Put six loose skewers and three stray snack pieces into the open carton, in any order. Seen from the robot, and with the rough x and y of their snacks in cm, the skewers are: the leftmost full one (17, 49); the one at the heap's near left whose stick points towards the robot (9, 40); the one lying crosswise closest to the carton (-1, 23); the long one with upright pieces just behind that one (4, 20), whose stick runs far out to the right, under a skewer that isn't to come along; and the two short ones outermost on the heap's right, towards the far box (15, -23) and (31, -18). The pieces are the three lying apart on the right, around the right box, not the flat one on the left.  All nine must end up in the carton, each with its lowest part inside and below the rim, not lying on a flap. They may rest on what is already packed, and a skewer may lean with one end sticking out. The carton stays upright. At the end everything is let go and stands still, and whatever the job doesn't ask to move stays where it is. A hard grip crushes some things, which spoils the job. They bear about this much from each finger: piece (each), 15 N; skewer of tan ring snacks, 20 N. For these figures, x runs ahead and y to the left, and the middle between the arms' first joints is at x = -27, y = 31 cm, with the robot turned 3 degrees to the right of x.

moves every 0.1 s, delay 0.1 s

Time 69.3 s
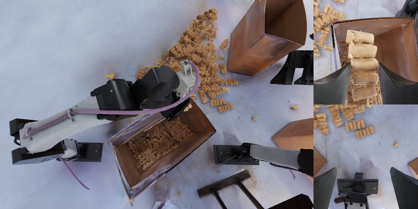C573 R611608307499589545600502499087 L517616280574566516543474413044

L496518482505492505500
L494524478505492506500
L496519482505494505500
L494522486505494505500
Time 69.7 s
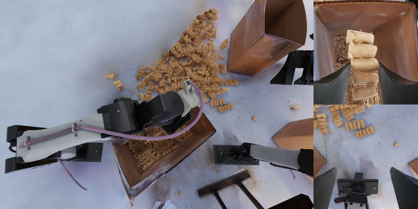C573 R611608307499589545600502499087 L516623271569569520546479414044

L492525489506493505500
L489531486506493507500
L491524489505494506500
L490525494505493505500
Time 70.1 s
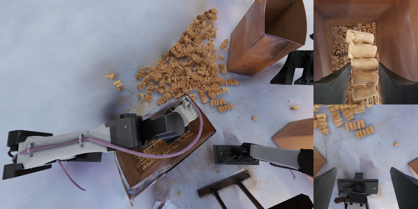C573 R611608307499589545600502499087 L514633264564573524549485414044

L488527497506493504500
L484534494506493506500
L487526495506495505500
L487526497506495505500
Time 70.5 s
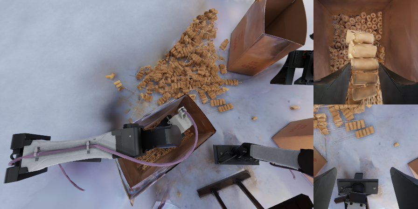C573 R611608307499589545600502499087 L510644261559576528553490416044

L486528499506494504500
L482534498506494506500
L485526499505495505500
L485526500506495505500
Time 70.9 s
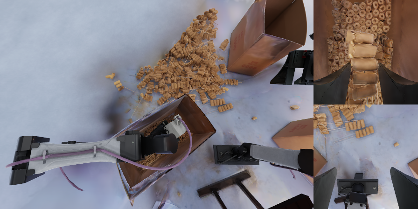C573 R611608307499589545600502499087 L505655258553578531555496417044

L486526501506495504500
L484529501506495505500
L485526502506495504500
L488521503505495504500
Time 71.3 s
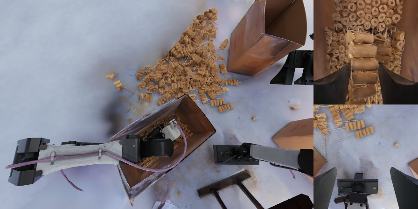C573 R611608307499589545600502499087 L501664257549580535557501418044

L489518503505495504500
L492515503505496503500
L492515503505496503500
L492514504504497503500
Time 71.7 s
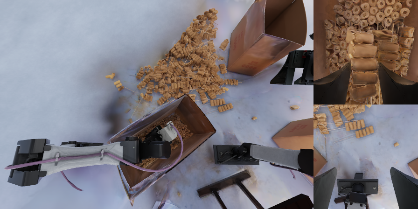C573 R611608307499589545600502499087 L498669257547580537559503419044

L493513504504497503500
L493513504504497503500
L493513503504497503500
L494512503504497503500
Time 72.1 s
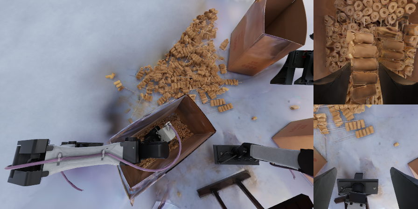C573 R611608307499589545600502499087 L496671257546580538560504420044

L495510503504497503500
L497508503504498503500
L497508503504498503500
L497508503504498503500
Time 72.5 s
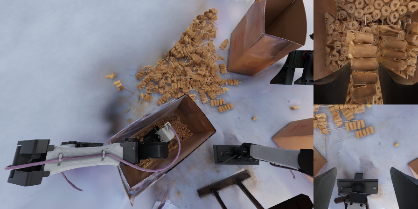C573 R611608307499589545600502499087 L496672257545580539560505420044

L497508503503498503500
L498508503503498503500
L498507503502499503500
L499504501
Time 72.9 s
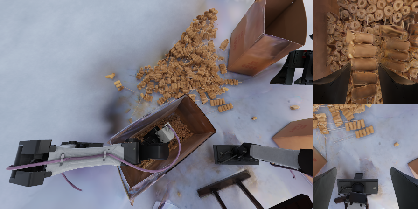C573 R611608307499589545600502499087 L495673257544580542561508421044

hold
hold
hold
hold
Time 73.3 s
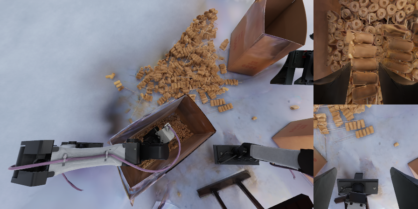C573 R611608307499589545600502499087 L495674258542580542561509421044

L502499500
L502498500
L502498500
L502498500500500499516
L502498500500500499516
L502498500500500499511
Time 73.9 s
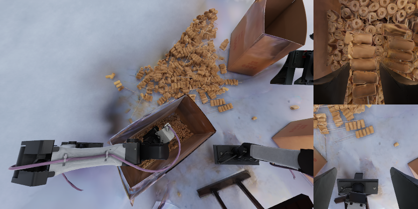C573 R611608307499589545600502499087 L495675258542580542561510421053

L502498500
L502498500
L502498500
R503509507499493497500 L498488495499500498500
R505518515497486495500 L494478490498500498500
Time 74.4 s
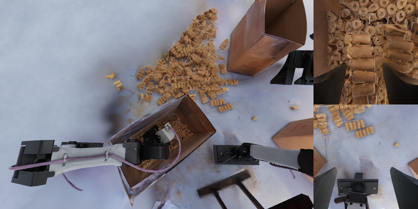C573 R611608307499589545600501499087 L495674258542580542561510421059

R507528521495480492500 L491465485497499497500
R508535523493477491500 L493451483496499493500
R508536522493475491500 L495445484496498490500
R507534521494474491500 L492447484496498490500
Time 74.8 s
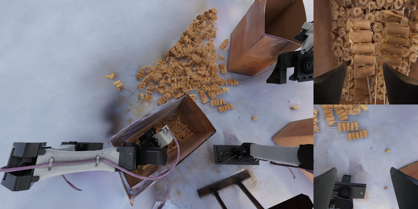C573 R614616313499591542599494516087 L491667253540582541561510421059

R503525515496480493500 L494463488497498493500
R503525515496480494480 L493464489497499494500
R503527517496479493480 L490462489497499495500
R503525514496482494488 L492464491497499494500
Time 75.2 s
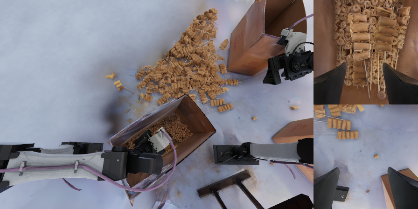C573 R617623319498592539593487535073 L488656249543582539561506421059

R502527513495481494500 L494458489496499491500
R503526514495481494500 L491456489496498493500
R503526514496482494500 L490458488496499494500
R503528514495482494500 L491455489496498492500
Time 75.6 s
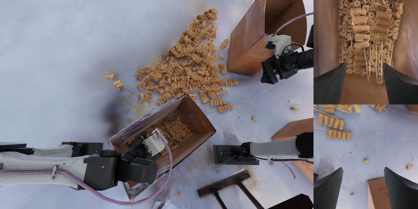C573 R618630324497593536584483551067 L485645246545581538562502421059

R503527513495482494500 L487454490495498493500
R504527514495482494500 L485452490495498493500
R503522509496486495500 L491463492496498493500
R503523509496486495500 L488465496496497493500
